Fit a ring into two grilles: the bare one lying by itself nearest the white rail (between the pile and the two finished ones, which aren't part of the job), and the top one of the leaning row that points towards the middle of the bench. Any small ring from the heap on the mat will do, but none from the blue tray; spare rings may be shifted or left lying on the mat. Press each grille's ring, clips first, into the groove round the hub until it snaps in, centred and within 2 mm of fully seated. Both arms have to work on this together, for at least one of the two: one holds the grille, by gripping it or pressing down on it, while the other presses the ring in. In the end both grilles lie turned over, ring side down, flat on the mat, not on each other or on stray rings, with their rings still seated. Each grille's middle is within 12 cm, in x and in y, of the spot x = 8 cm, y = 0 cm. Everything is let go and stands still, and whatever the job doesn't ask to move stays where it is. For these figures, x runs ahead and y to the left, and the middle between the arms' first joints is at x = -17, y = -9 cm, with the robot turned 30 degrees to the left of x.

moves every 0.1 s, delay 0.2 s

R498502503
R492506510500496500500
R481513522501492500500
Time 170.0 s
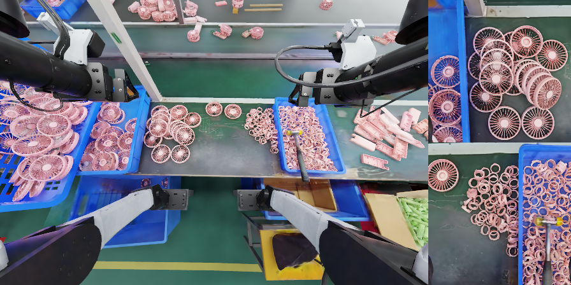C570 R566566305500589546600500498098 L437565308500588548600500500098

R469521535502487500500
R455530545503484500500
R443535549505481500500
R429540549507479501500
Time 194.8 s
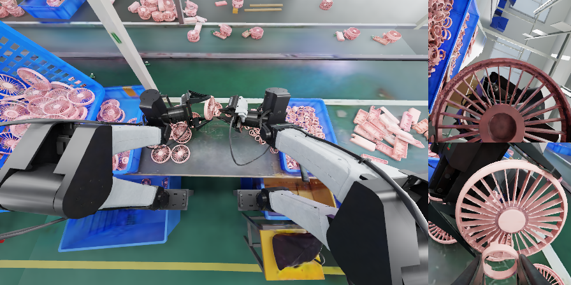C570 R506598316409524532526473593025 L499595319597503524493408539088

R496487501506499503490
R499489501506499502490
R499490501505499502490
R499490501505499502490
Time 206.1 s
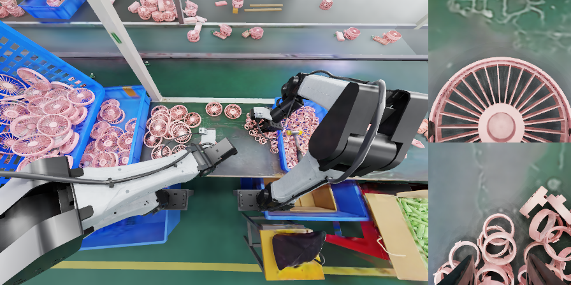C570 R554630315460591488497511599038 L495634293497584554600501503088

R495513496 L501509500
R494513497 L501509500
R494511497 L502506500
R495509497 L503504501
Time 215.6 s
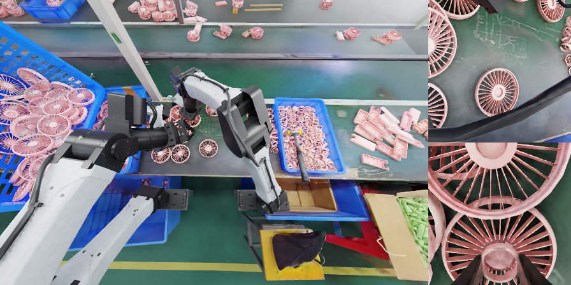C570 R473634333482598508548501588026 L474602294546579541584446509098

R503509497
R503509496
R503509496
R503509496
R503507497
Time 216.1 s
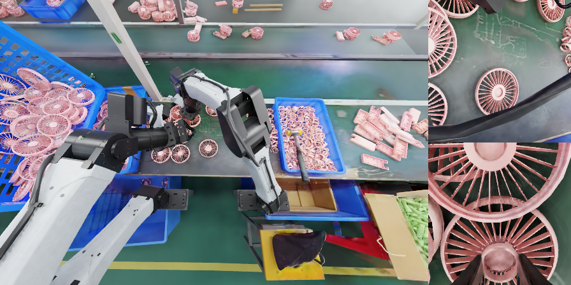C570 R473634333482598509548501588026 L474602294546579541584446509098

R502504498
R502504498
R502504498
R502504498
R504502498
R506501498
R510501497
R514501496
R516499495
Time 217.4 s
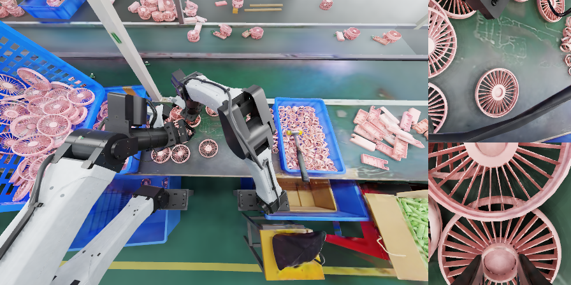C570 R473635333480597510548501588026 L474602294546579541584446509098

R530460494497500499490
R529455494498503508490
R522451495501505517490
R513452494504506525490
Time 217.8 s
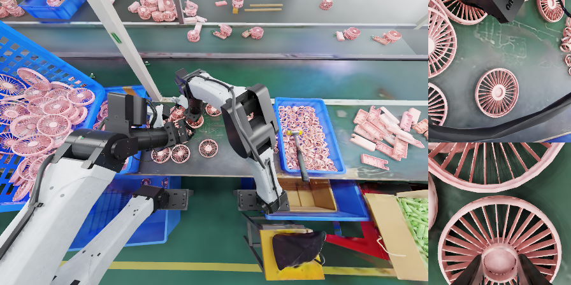C570 R479634331483598505549504587026 L474602294546579541584446509098

R503453498506506530490
R497454501507507532490 L503497511498499494500
R495454504508507533490 L506495522496499489500
R496453504508508534490 L510491533495499485500
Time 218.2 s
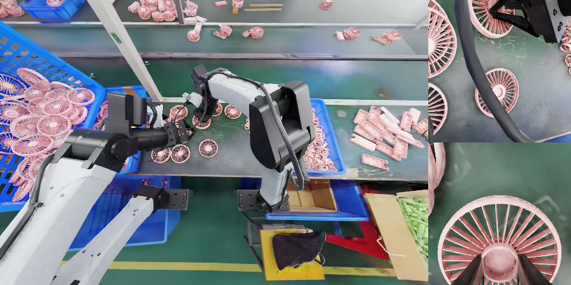C570 R487628327468595504555515582026 L474602294546579541584446509098

R496452504509508535490 L511489538496500482500
R496450505509508535490 L513489536496500481500
R496449506510507535490 L513485533498500480500
R496448506510507535490 L513485530498500480500
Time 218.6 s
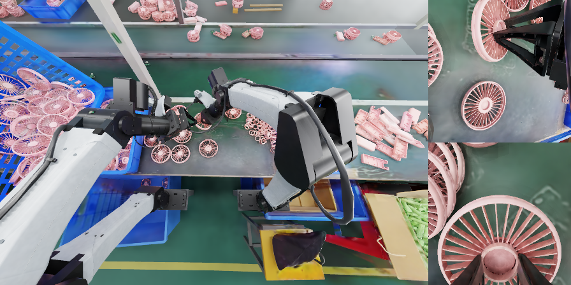C570 R490624324446584510558529576026 L476602304554576536577438515098

R498447505510507535490 L512487527497500479500
R499446504510507534490 L511488524496500479500
R500444505511507534490 L511488523495500479500
R500443504512507534490 L512488520495500479500
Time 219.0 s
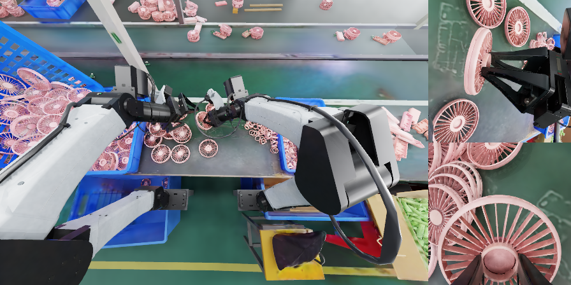C570 R493619322428567518557544569026 L479599314566567535565426519098

R501442504512507534490 L514488517496500479500
R503442504513507534490 L515490511495500479500
R504440504514507533490 L516491509495500479500
R506438504514507533490 L517494504494500479500
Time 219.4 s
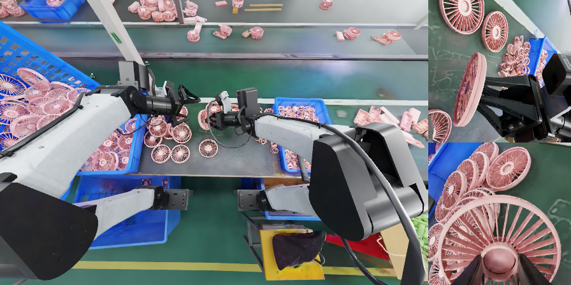C570 R495614319414542529551560561026 L483597321577554533549416524098

R507436503515507532490 L517499500493500479500
R505441505516504525490 L512502497493500484500
R505446503515504522490 L511502497494501485500
R505453503514504520490 L510500497495501486500
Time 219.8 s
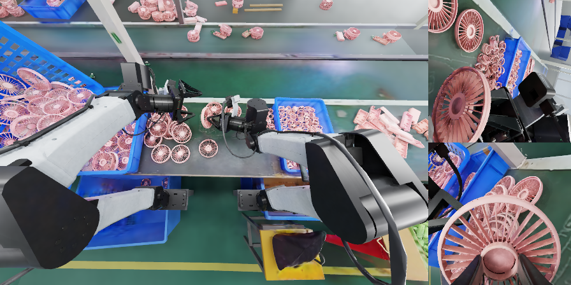C570 R497608318410521538541571557026 L486595323584543533535411528098

R507460500512504518490 L510502495495502487500
R507463502511504515490 L508503495495502489500
R506465503512503511490 L509502495495502487500
R506468504512503507490 L510503495494501485500
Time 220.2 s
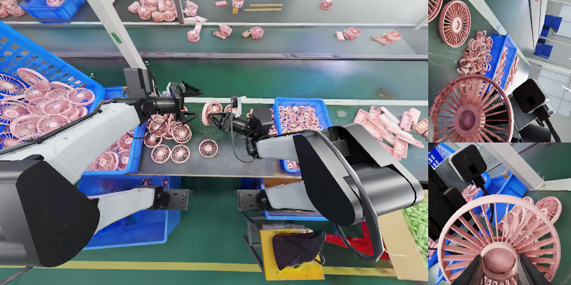C570 R498603317409505542531575558026 L489595324588535533524408531098

R505475504510503504490 L509504494495502487500
R505479504508503503490 L509502496495502486500
R505481504508502502490 L508498497496501484500
R504481504508502502490 L507499496496502487500
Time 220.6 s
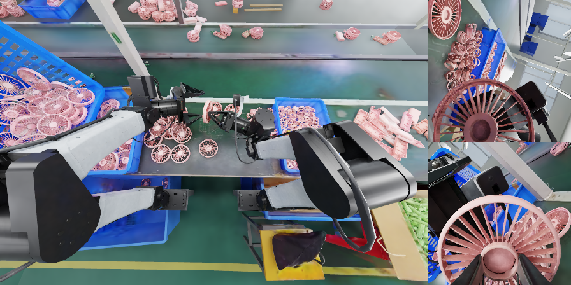C570 R498599317410499543527575560026 L491595324591526532514408536098

R503483504508502502490 L505499495497502491500
R502485502506501501490 L503496496500502495500
R501488502505501501490 L502499495500502497500
R501491502503500501490 L501503493499502498500
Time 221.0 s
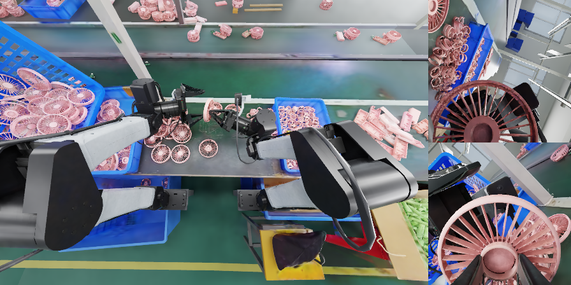C570 R499597318410496544527573562026 L493595324593517533504408538098

R500496502 L501505492498502499500
L501506493
R499502500 L500503496
R499503500 L500501498
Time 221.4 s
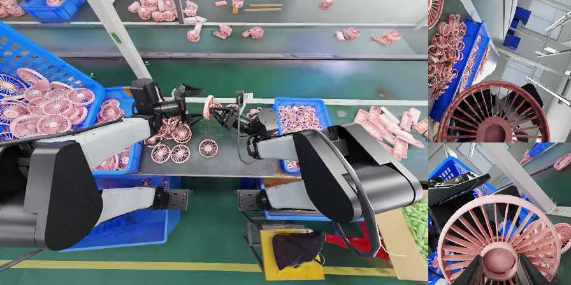C570 R499594319411493545527571565026 L493595323594516532502408539098

R499503500
R499503500
R499503500
R499503500
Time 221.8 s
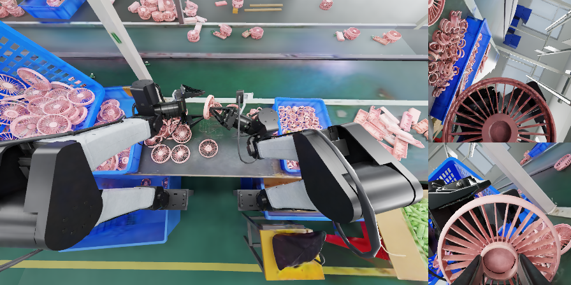C570 R499594319411493545527571565026 L493595323594515531502408539098

R499503500
R499502500
R499502499
hold
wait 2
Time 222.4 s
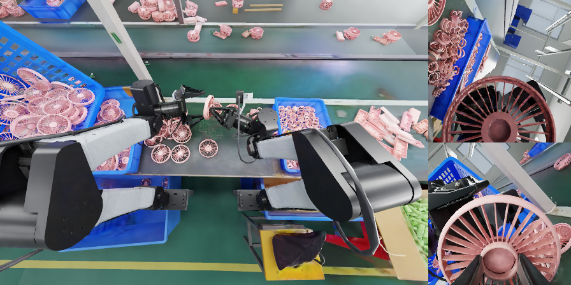C570 R499594319411493545527571565026 L493595323594516531502408539098

L503500499501501500500
L506500497501502500500
L509500495501503500500
L510499495501503500500
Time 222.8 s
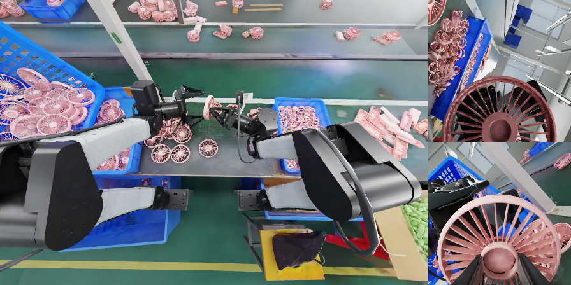C570 R499594319411493544527571565026 L493595322594516530503408539098

L507499496
L506499497501502500500
L506499497
L505498498
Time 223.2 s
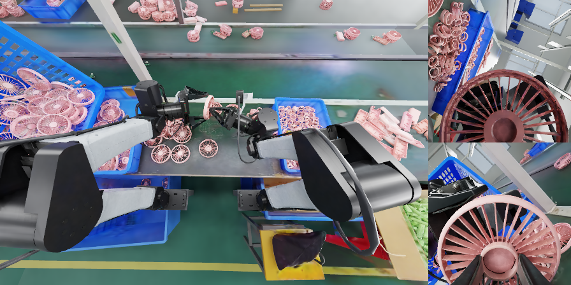C570 R499594319411493544527571565026 L496596321595516527504408539098

L506498498501502500500
L506497498501502500500
L505497499
L503497500
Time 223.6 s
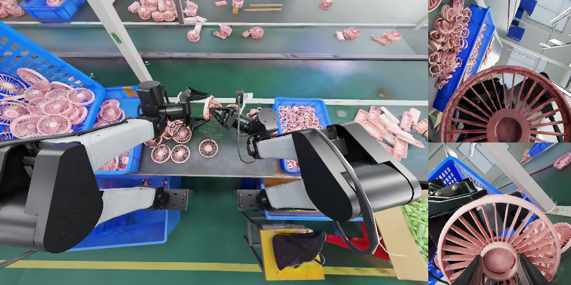C570 R499594319411493544527571565025 L497596320595516525505408540098

L502497501
L501497501
L501497501
L501497501
L501497501
L501497501
L501497501
L501497501
L501497501
L500497502
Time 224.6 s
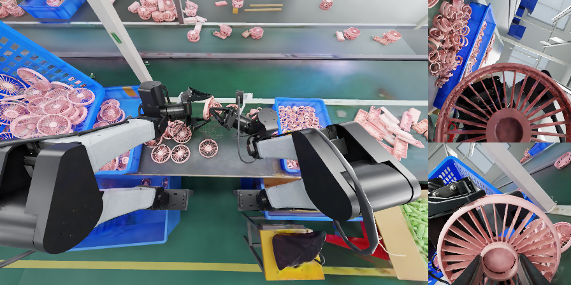C570 R499594319410493544527572565025 L498596319596516524505408540098

L499498502
L499498502
hold
hold
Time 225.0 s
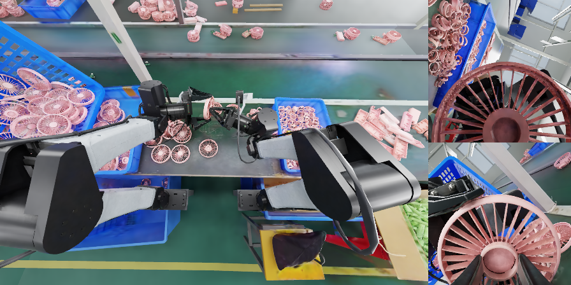C570 R499594319411493544527572565025 L499595319596516524506408539098

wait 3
L500499501
L500499500500500500460
L500499500500500500460
L500499500500500500460
L500499500500500500460
L500499500500500500460
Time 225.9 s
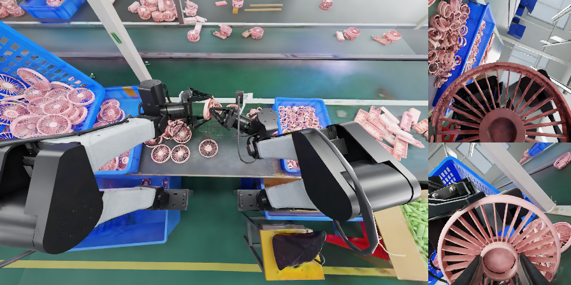C570 R499595319411493544527572564025 L499595320596516524505408539088

R500500500500500500514
R500499500500500500514
R500499500500500500513
hold
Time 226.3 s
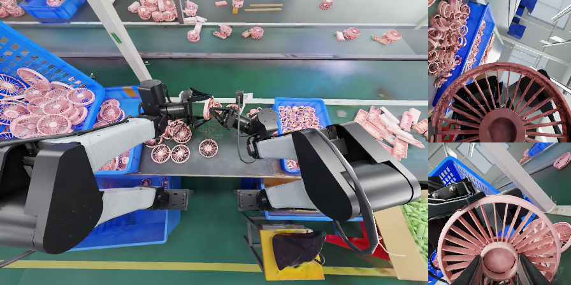C570 R499595319411493544527572564032 L499595320596516524506408539088

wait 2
R511500495
R522501490
R533499489500500496500 L506506496503500507490
R537494490500500493500 L511513493506500515490
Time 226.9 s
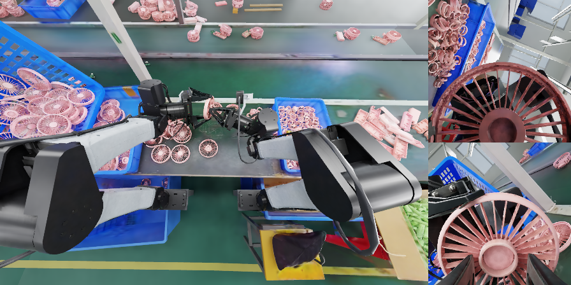C570 R501595318411494545527572564038 L499595320596516524505408539088

R537492492499499490500 L516519490508500522490
R536498493496498487500 L516525489508499526490
R535506496492497486500 L514532489507498528490
R535507498491497486500 L511536490507497529490
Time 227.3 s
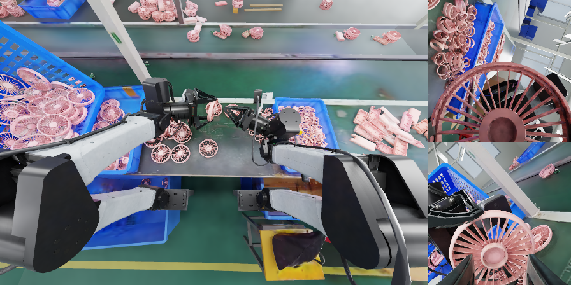C570 R515590317414497551536568564038 L503595317594525524517407532088

R535508496490497486500 L510535491508496530490
R534509493489497487500 L509533493509496530490
R531508490489496488500 L508530494510496530490
R528507488489496488500 L507529496510495530490
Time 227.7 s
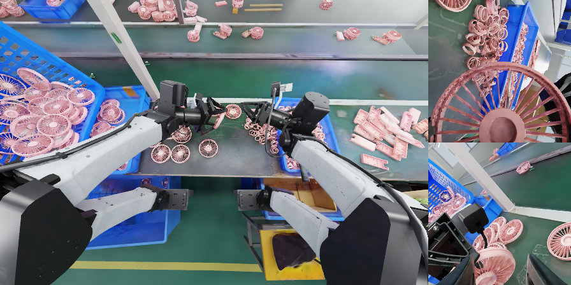C570 R529588320417512555549563560038 L510603312585547525541412524088

R525508486489496489500 L506528497510495530490
R522509486489497490500 L506528497511495530490
R520509486490498490500 L505528498511494530490
R519506488491499489500 L504531498510494530490
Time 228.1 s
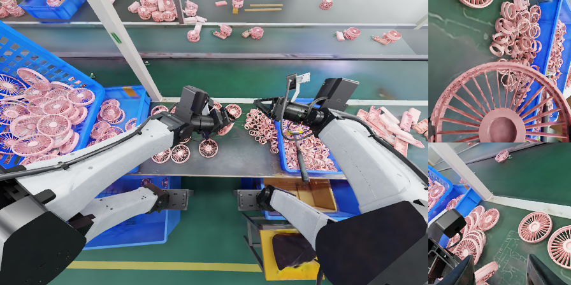C570 R541587321421528555559558556038 L515609308571565529563424515088

R518503491492499489500 L503534499509493531490
R517502493492500488500 L502534499510493532490
R516502494492500489500 L500533500511494532490
R515502494492501489500 L497533501511494532490
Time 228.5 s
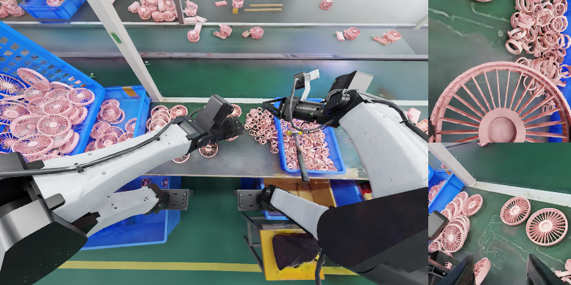C570 R548587319427541554568552552038 L521614304553577536581441507088

R515502495492502489500 L491533504511493532490
R514502496492502489500 L488534505511493532490
R513502497493502489500 L484532506512494532490
R513502497493502488500 L482530507512495532490
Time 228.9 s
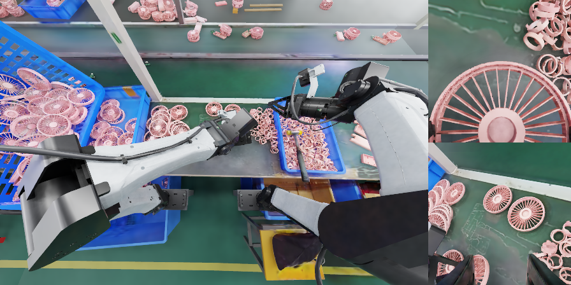C570 R553587319435553554576544548038 L526622302532584544593464502088

R512502497493502488500 L481526507511495528490
R511501498493502488500 L482523506510496525490
R510501498493503488500 L482521505507496519490
R507501498494502489500 L484520504505496514490
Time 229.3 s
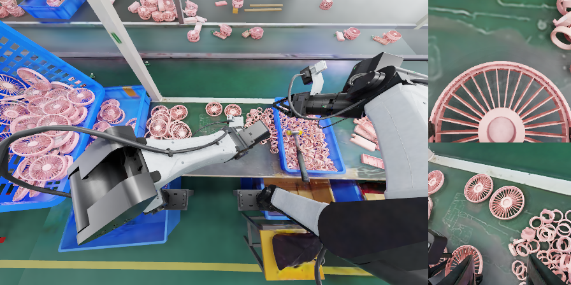C570 R558586318445564553583535544038 L525629303511585552599487501088

R503501497494501493500 L485517504504497510490
R501499497496501497500 L487516503503497508490
R499497498 L489518502503497507490
R497497498 L488519501502498507490
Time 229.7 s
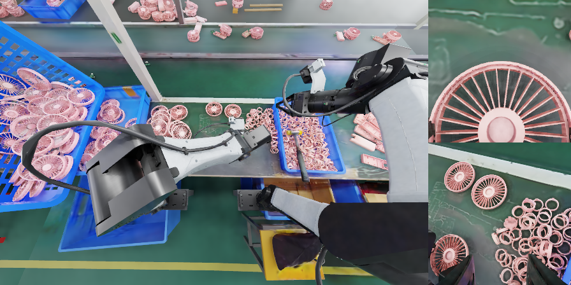C570 R561587318455573552588526540038 L524631303504583555600495501088

R496496499 L487521500502498508490
R495496499 L486522499501498508490
R496496499 L486522499501498508490
R496498499 L485521498501498508490
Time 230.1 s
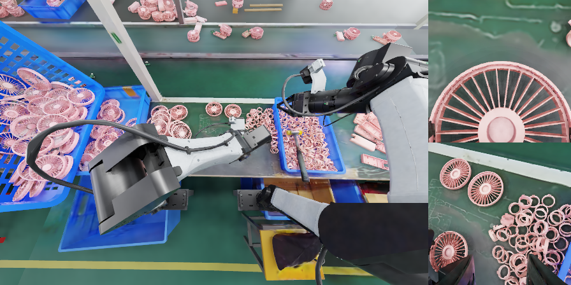C570 R562587318456574551588525540038 L525632304504583556600494502088

R497499500 L485519498501498508490
R498500501 L485518498501498508490
R498500501 L485517498501498508490
L484518498501498509490
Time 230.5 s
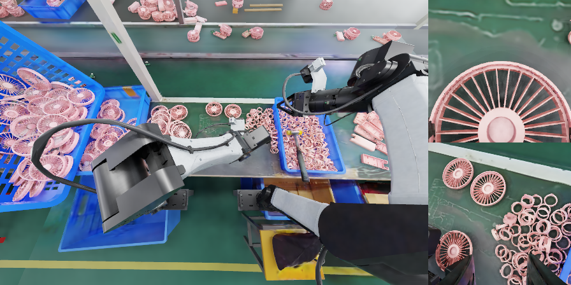C570 R561587318456574550588526539038 L525633304504583556600494502088

L486515498500498508490
L491508499500498505490
L495502499
L496501500
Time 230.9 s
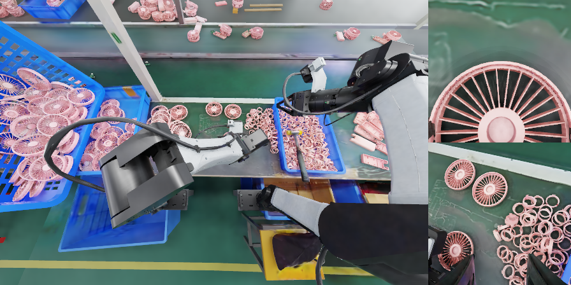C570 R561586318455574550588527540038 L522637304499583556600499502088

L498501499
L498501499
hold
hold
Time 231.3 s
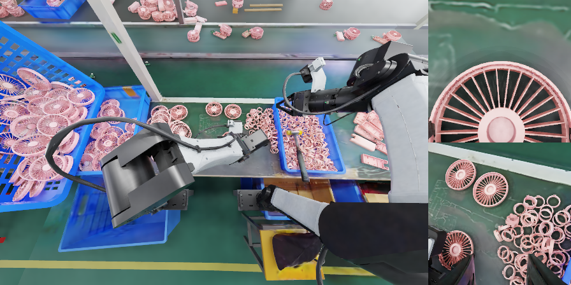C570 R560587318454574550588527540038 L522637304498582557600500503088

hold
L500500500500500500514
L500500500500501500511
L500500500500501500510
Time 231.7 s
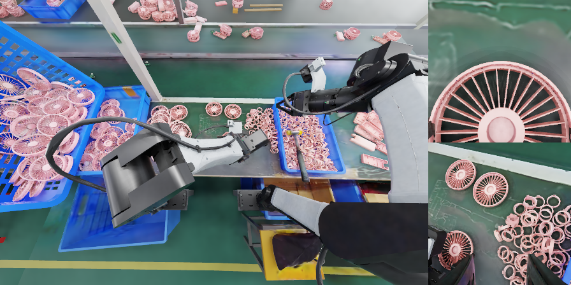C570 R560587318454574550588527540038 L521637304498582557600500504088

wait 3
L501493500
L501487500
L501477500
L501466500
L497449496
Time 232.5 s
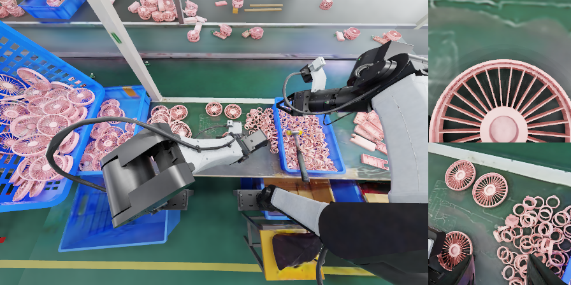C570 R561586318455573550588527540038 L521637304497582557600501504098

L495435492502500497500
L486431483502500497500
L479433476
L476446476
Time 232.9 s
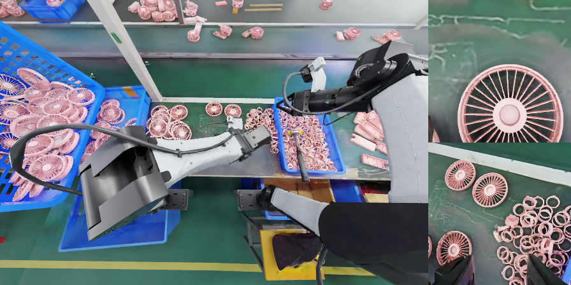C570 R561586318455573550588527540038 L519626302497582556600502503098

L477455479
L485470488
L492480494
L498486499
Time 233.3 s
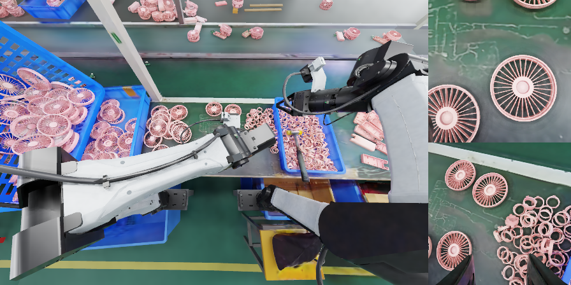C570 R561586318455573550588527540038 L513611295497582557600502502098

L501486500501499497500
L503486501502499496500
L503487501502499496500
L502490501502500497500
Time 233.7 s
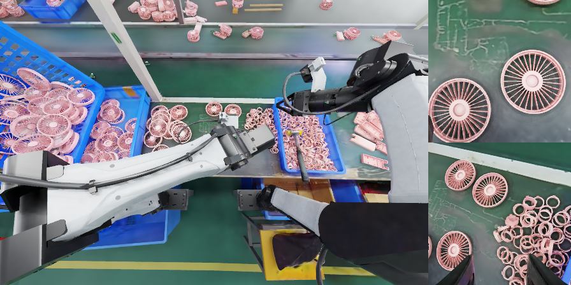C570 R561587318455573550588527540038 L511610294495583556600504503098

L501495501
hold
hold
hold
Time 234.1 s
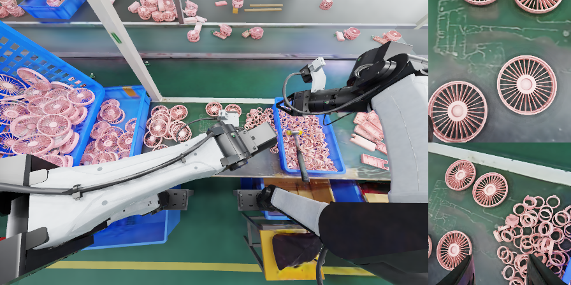C570 R560587318454573550588527540038 L511607294498582557600501503098

hold
hold
hold
hold
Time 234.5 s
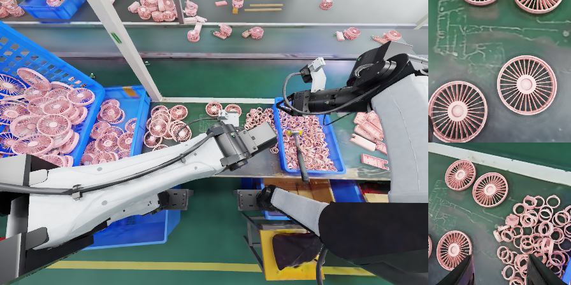C570 R560587318454573550588527540038 L511607294498582557600501503098

hold
hold
hold
hold
